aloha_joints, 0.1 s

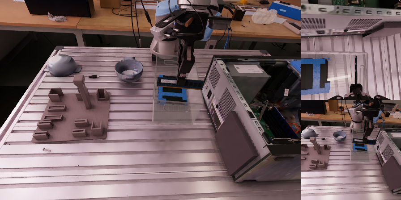R joints 65 -112 138 -133 -84 71, 398 -8 169, 26 -3 -97, 96 -11 26, 2. Camera 760 -126 466, -68 6 -73, 4 100 5
[1.131, -1.962, 2.417, -2.314, -1.458, 1.235, 0.03]

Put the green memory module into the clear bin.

[1.128, -1.955, 2.441, -2.346, -1.458, 1.233, 0.00]
